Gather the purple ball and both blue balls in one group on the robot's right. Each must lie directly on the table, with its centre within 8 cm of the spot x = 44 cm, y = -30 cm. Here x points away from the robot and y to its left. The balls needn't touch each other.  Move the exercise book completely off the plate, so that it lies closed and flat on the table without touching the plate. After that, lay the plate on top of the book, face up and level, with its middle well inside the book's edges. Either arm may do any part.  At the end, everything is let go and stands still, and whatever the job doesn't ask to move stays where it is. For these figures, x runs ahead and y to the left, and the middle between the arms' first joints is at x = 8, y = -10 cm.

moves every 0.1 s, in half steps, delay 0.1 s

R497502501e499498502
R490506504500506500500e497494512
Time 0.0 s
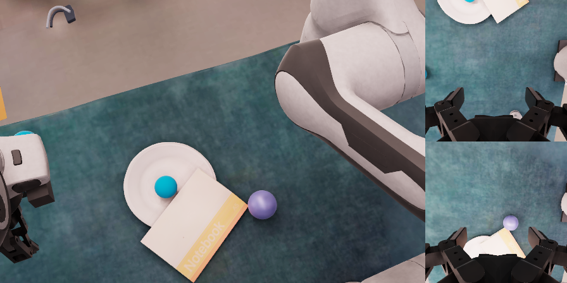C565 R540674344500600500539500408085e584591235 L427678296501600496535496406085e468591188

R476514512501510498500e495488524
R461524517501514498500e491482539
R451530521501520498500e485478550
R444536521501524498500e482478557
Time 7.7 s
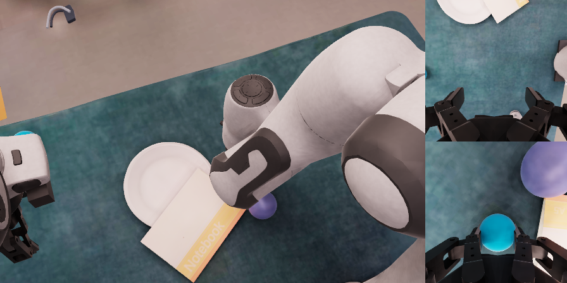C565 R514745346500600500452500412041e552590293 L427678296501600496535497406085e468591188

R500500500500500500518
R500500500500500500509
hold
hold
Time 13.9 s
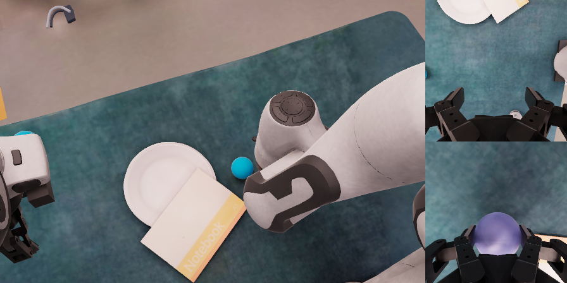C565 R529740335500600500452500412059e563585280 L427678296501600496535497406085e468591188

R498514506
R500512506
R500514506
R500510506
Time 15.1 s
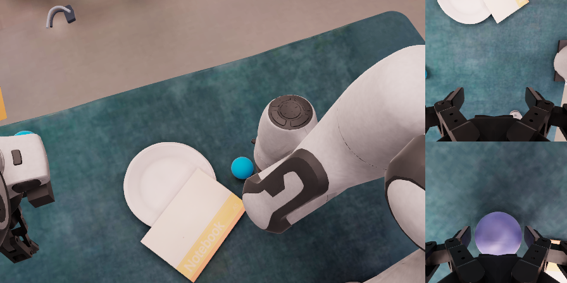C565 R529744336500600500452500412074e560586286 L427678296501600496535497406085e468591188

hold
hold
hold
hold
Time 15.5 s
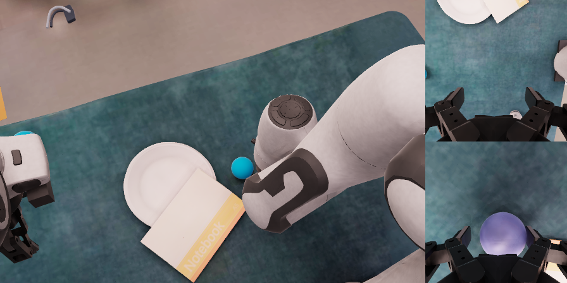C565 R529744336500600500452500412074e560586286 L427678296500600497535497406085e467591189

L498500506e498498506
L492502520e491490522
L483504543500498500500e482478546
L472510564501494498500e471470574
L464516580501494498500e463468593
L457524593501494498500e457472608
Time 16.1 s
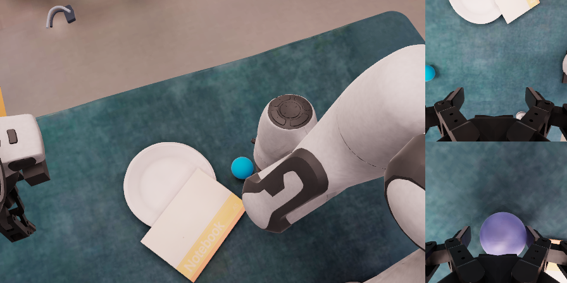C565 R529744336500600500453500412074e560586286 L422680308501600498538498408085e462586202

L451536603501492498500e451478623
L445550612501492498500e447488634
L441564612501492498500e443502639
L441578610502490501500e443516639
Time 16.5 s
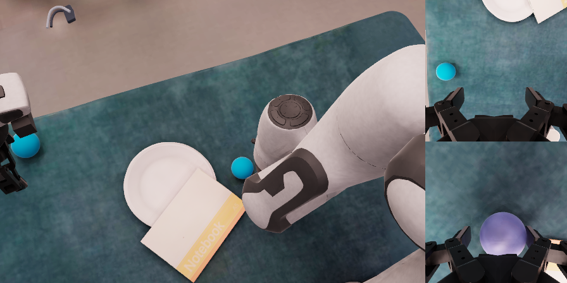C565 R529744336500600500453500412074e560586286 L413688327502600499542498409085e454584223

L442588604502490501500e445530633
L445598595500492500500e447542628
L447602585500492500500e449550618
L453600574501492503500e455556603
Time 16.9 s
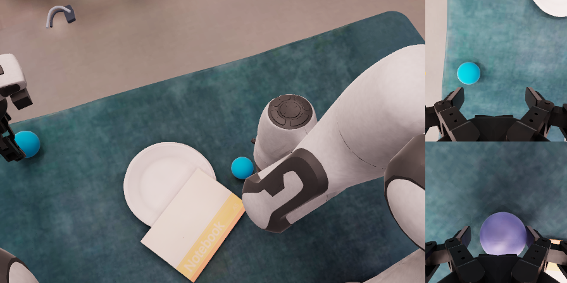C565 R529744336500600500453500412074e560586286 L401707347502600499548499412085e443590250

L462590558501494503500e463554582
L468576543499496502500e471548564
L475558531e479538548
L484534518500498500500e487524527
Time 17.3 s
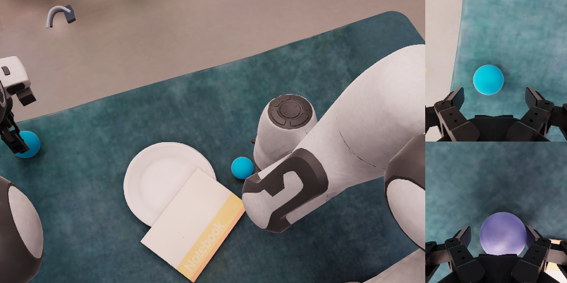C565 R529744336500600500452500412074e560586286 L394726358500600500552499414085e436600266

L495510507e497508507
hold
hold
hold
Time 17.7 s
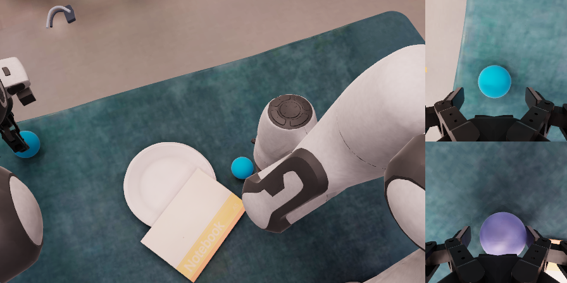C565 R529744336500600500452500412074e560586286 L392728360500600500552500415085e434603269

hold
L500522500
L497542501
L497552503
L497542503
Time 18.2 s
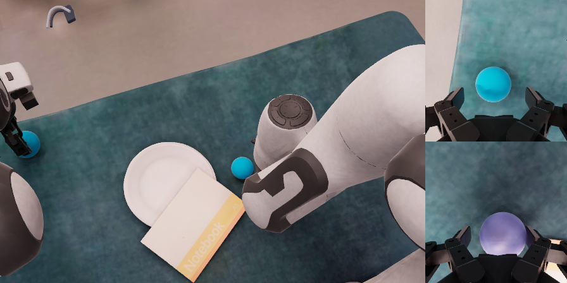C565 R529744336500600500452500412074e560586286 L392734359501600499552499415085e433604271

L497526503
L499520502
L499520502
L499516502
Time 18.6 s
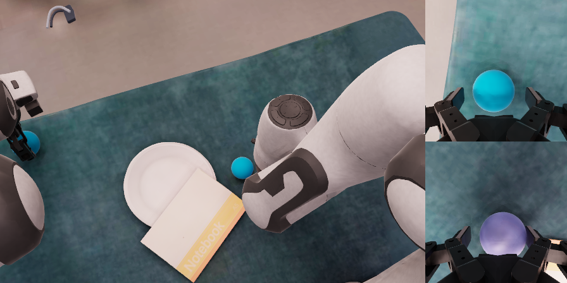C565 R529744336500600500452500412074e560586286 L392740359500600499552499415085e432607274

L499514504
L499514504
L499516504
L499512502
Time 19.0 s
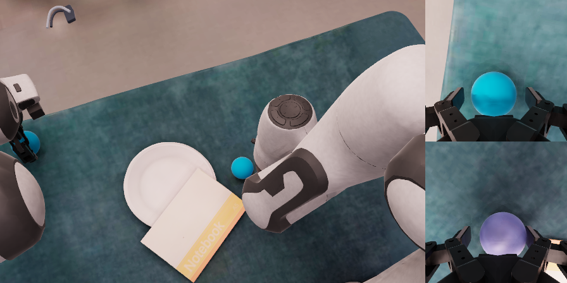C565 R529744336500600500452500412074e560586286 L392743359500600499552499415085e432609275

L499504502500500500460
L499500502500500500460
L499500502500500500460
L500502500500500500460
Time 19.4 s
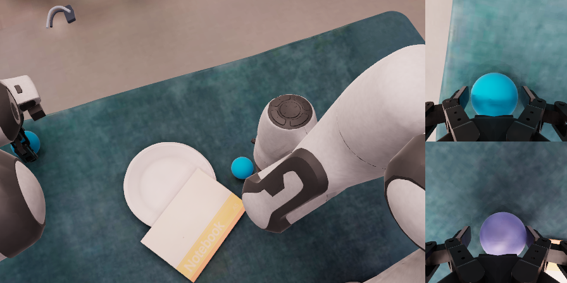C565 R529744336500600500452500412074e560586286 L392744360500600500552499415068e431609275

L500502500500500500460
L500502500500500500460
L500502500500500500460
L500502500500500500460
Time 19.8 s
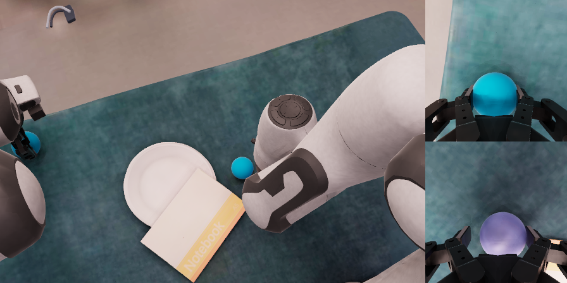C565 R529744336500600500452500412074e560586285 L392744360500600500552499415051e431609275

R500478500 L502478501500500500460
R501456498 L506454500
R501438498500500500506 L520442499
R503440497500500500506 L532448495
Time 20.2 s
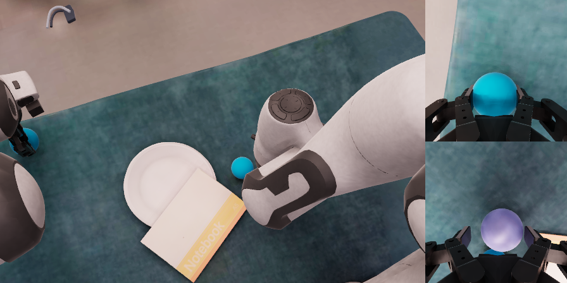C565 R529736336500600500452500412076e565584278 L393736360501600500552500415051e433607273

R508448501500500500508 L545472494
R514450503 L552482495
R528456511 L555488496
R537462515 L555492496
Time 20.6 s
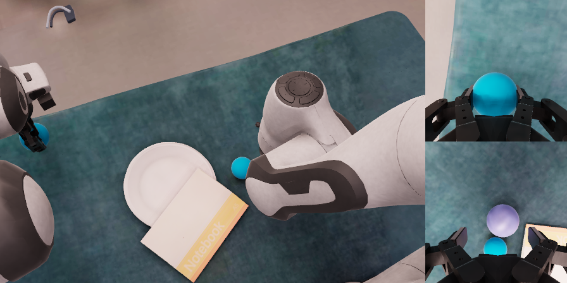C565 R531726337500600500452500412084e573583265 L404732360501600499552499415051e437602270

R546474520 L553496495
R548478521 L553496495
R549482524 L553494495
R551482522 L555494496
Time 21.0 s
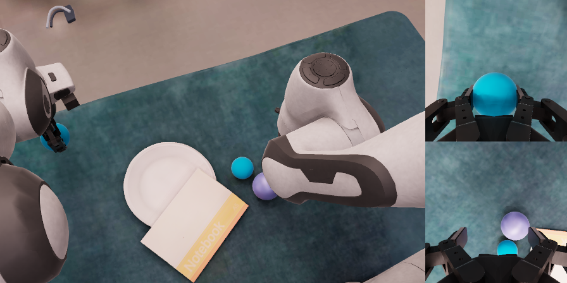C565 R539721341500600500452500412084e577584260 L414732359501600499552499415051e441600268

R549482522 L553496495
R549482522 L553496495
R549482524 L553496495
R549482524 L555494496
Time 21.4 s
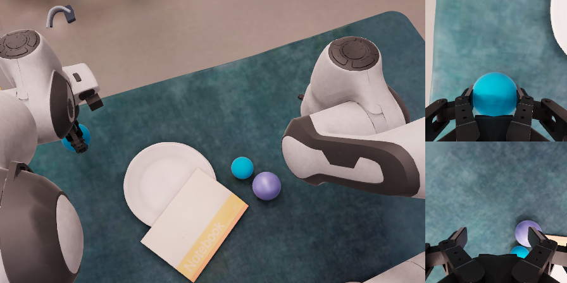C565 R549718346500600500452500412084e579584257 L425732359501600499552499415051e445599267

R549480522 L555494498
R549482522 L553494497
R549482522 L551496496
R549482522 L553496495
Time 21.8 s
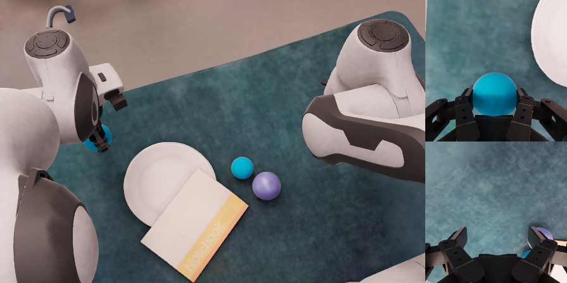C565 R558714350499600500452500412084e581584256 L437732358501600499552499415051e448598266

R549482522 L555494496
R549482522 L555494496
R549482522 L553494495
R549484524 L552496495
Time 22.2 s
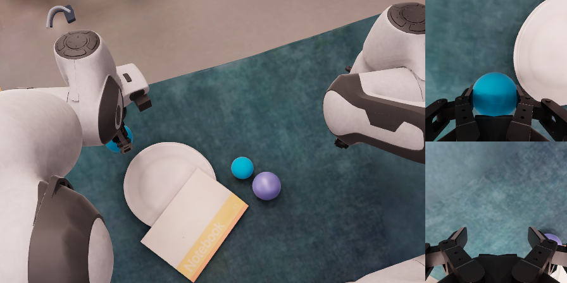C565 R568710355499600500452500412084e581585255 L449731358501600499552499415051e452597265

R551484524 L553496497
R549484524 L553494497
R549482522 L553494497
R549482522 L553494495
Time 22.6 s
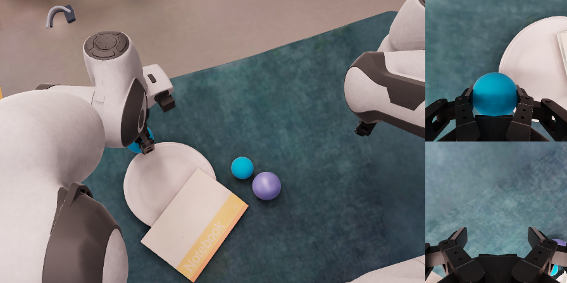C565 R578707360499600500452500412084e582584257 L460731357501600499552499415051e455596265

R551484522 L553496495
R549484522 L553496495
R549484524 L553494497
R549482524 L552494499
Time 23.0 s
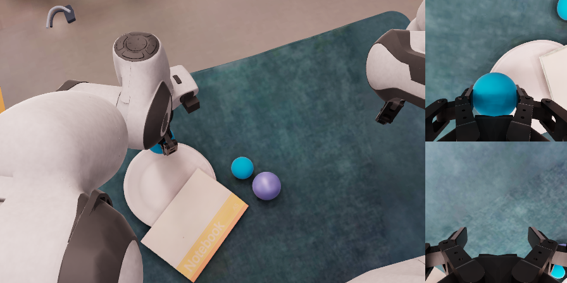C565 R587703364499600500452500412084e582584259 L472731357501600500552499415051e458596265

R529490514 L554496500
R510498502 L555498498
R497504497 L555498498
L552496499
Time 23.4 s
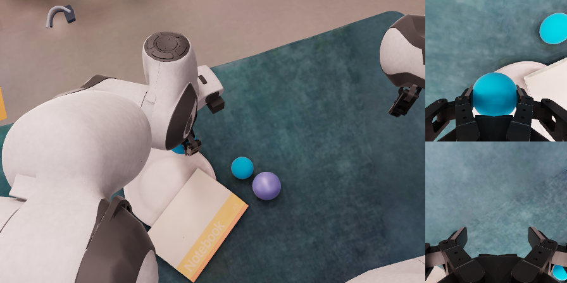C565 R592701366500600500453500412084e582584261 L483730356501600500552499415051e461597265

L552496499
L554496500
L555498498
L554496500
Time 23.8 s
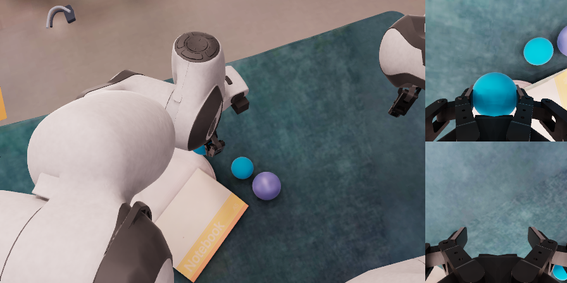C565 R592701367500600500453500412084e582584261 L495730356501600500552499415051e465598266

L552498499
L554496500
L554496500
L554496500
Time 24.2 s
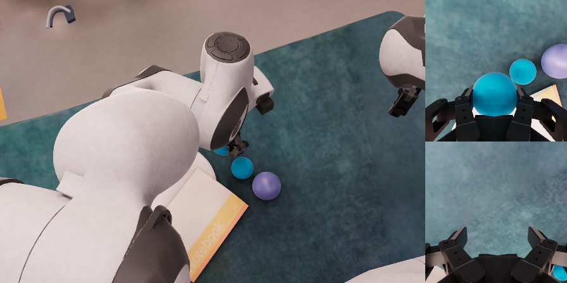C565 R592701366500600500452500412084e582584261 L507729355501600500552499415051e468599267

L554498500
L554498500
L554498500
L552500499
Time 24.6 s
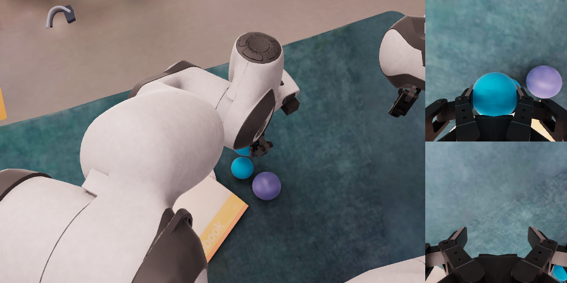C565 R592701366500600500452500412084e582584261 L520729355501600499552499415051e473601269

L548512499
L545524501
L530536501
L516536502
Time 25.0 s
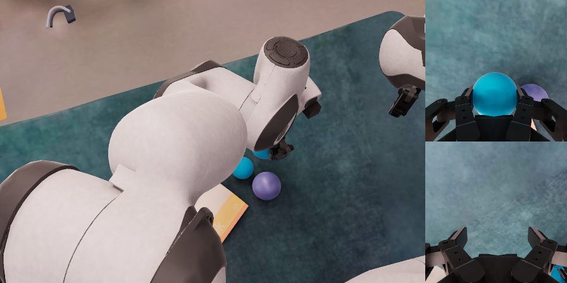C565 R592701366500600500452500412084e582584261 L528733354500600499552499415051e476604271

L506530502
L503514503
L503510503
L499512502
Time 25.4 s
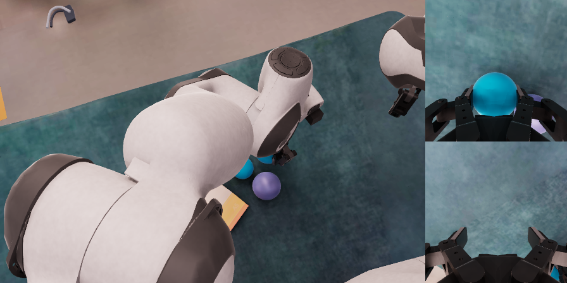C565 R592701366500600500452500412084e582584261 L530738354500600499552499415051e478608274

L499518504
L501516503
L501512503
L499510502
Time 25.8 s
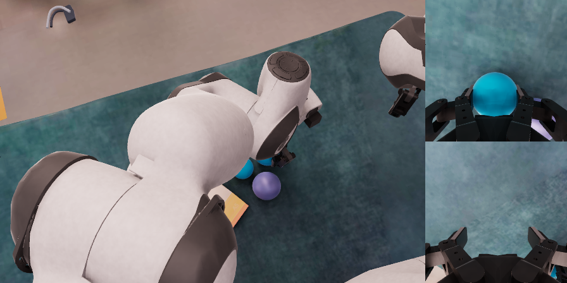C565 R592701366500600500452500412084e582584261 L530742354500600499552499415051e478609275

L499512502
L501506503
L501500503
L501498503502500501525
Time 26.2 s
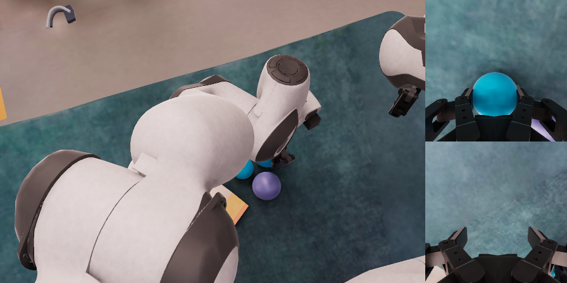C565 R592701366500600500452500412084e582584261 L530744355500600499552499415051e479610276

L499500502502500501525
L500500500502500501525
L498500499500500500519
L498500499500500500509
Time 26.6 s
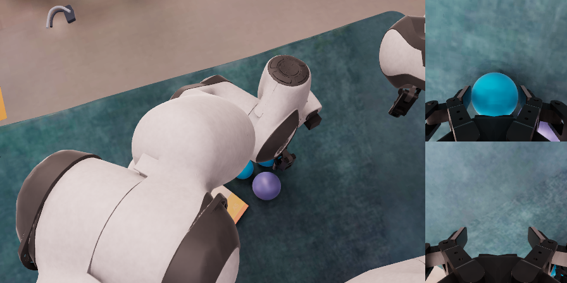C565 R592701366500600500452500412084e582584261 L530744355500600500552500415075e479610276

hold
hold
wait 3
L500476500
L500452500
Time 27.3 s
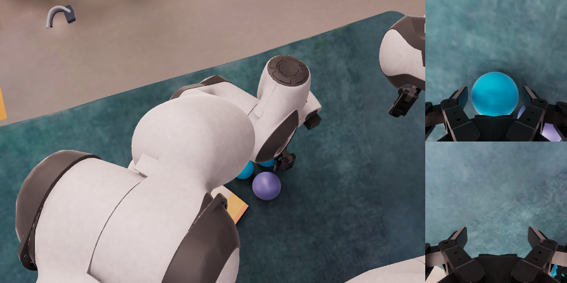C565 R592701366500600500452500412084e582584261 L530743355500600500552500415075e479609275

L499436497
L495440496
L474446485493496495500
L451440476488494491500
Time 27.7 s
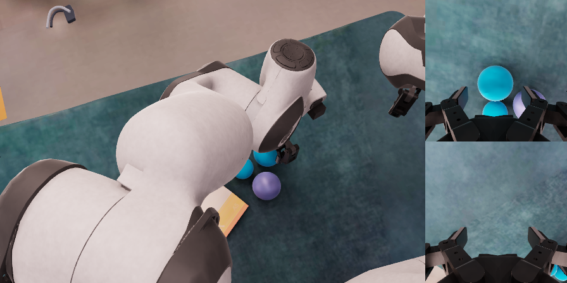C565 R592701366500600500452500412084e582584261 L529731354501600500553499415075e476604270

L424434468484492485500
L417436461482490484500
L433458463486492486500
L448472473489496489500
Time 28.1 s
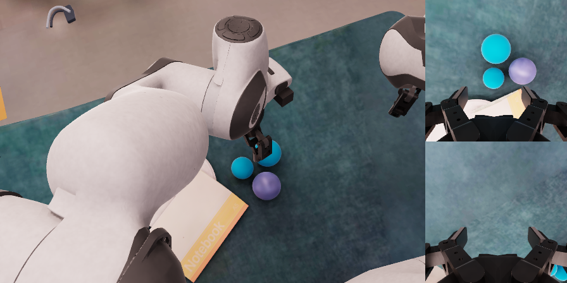C565 R592701366500600500452500412084e582584261 L514718348510599490558486420075e467595262

L462488476489496489500
L455492478485492488500
L449500478485490483494
L451508476481490482494
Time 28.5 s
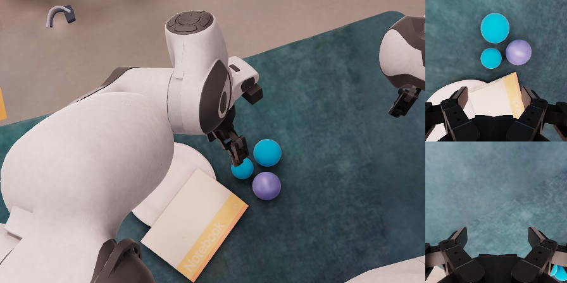C565 R592701366500600500452500412084e582584261 L504716343519596481560474424074e462593258

L456518476481490482491
L458522481483492483495
L462524483483490483492
L460526482483490483495
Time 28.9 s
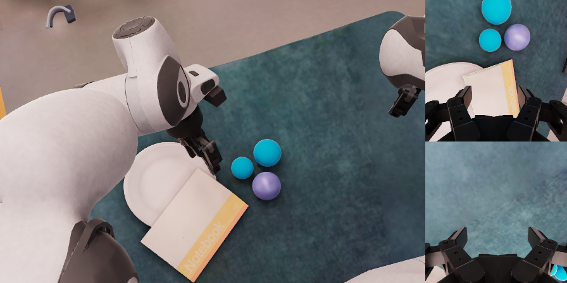C565 R592701366500600500452500412084e582584261 L494719338532590471561457434064e458593260

L458524481483492483492
L457524483483490483500
L457524483483490483492
L459524484483490483500
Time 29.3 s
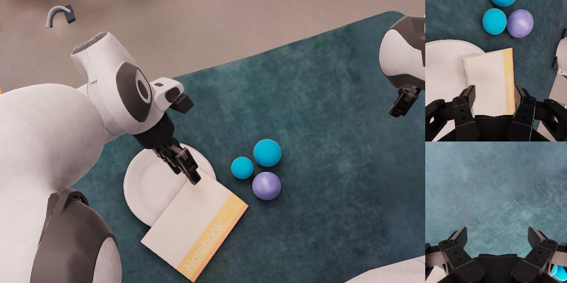C565 R592701366500600500452500412084e582584261 L485724334545581464560442444055e453596264

L478514491489496489500
L481510495491496490500
L481510493490494492500
L472516489489494489500
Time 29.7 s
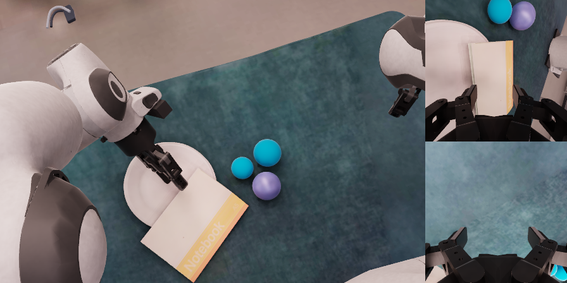C565 R592701366500600500452500412084e582584261 L479728331553574459557433453051e449599268

L480512496494498493500
L494504500495498496492
L492504499495496496492
L487508495494496493494
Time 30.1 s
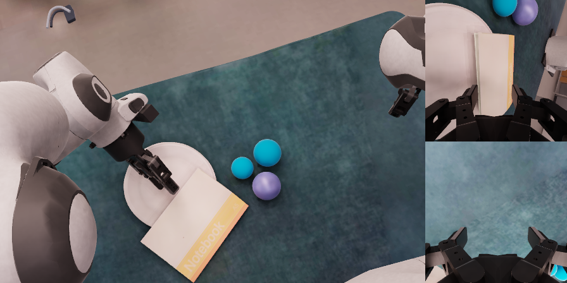C565 R592701366500600500452500412084e582584261 L475730329558570457555428457045e446601271

L484508496494498493500
L490506498495498496500
L492506499495498496500
L488506497496496494500
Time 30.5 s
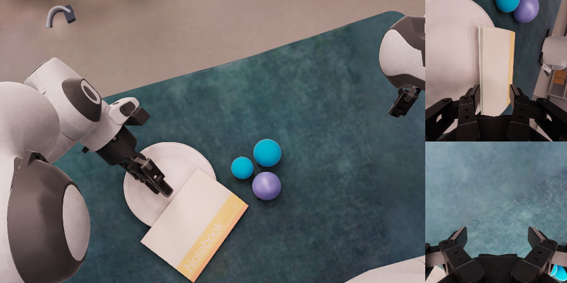C565 R592701366500600500452500412084e582584261 L473731328561566456554425461042e444603273

L491504501
L497500503
L504498501
hold
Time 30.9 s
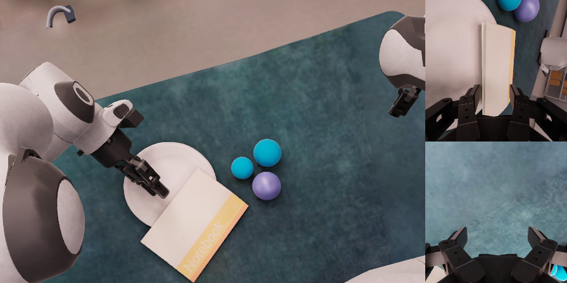C565 R592701366500600500452500412084e582584261 L471732328563564456552423463042e443604273

hold
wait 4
L509516493
L520530488
L526540482
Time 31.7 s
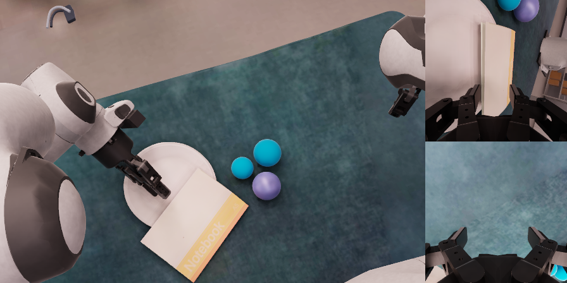C565 R592701366500600500452500412084e582584261 L472733327563564456552423463042e443604274

L526538484
L512520492
L512516492
L515514489
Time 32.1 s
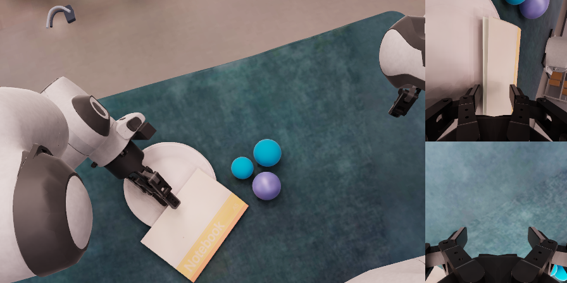C565 R592701366500600500452500412084e582584261 L476739324563564456552423463042e444606276

L518516488
L517512490
L513506494
L512504492
